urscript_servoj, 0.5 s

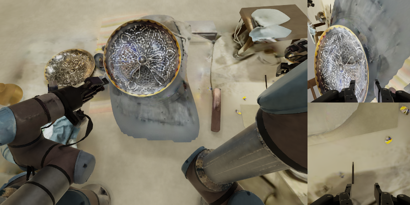R joints 39 -82 113 -139 -76 -36, 513 -571 168, 38 -8 -92, 21 98 1, 43. L joints 73 -115 154 -188 -106 -57, 395 194 260, 71 -50 -49, -14 58 -80, 36. Camera 71 4 750, 46 1 -89, 1 -100 0
servoj([0.6842, -1.4237, 1.9691, -2.4199, -1.3229, -0.6297]) # right
rq_move(130) # right
servoj([1.2770, -2.0080, 2.6923, -3.2835, -1.8552, -0.9876]) # left
rq_move(150) # left

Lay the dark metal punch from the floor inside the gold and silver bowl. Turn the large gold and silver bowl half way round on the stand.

servoj([0.7135, -1.1317, 1.8973, -2.6406, -1.3524, -0.5794]) # right
rq_move(132) # right
servoj([1.2649, -1.9573, 2.7035, -3.3515, -1.8464, -1.0069]) # left
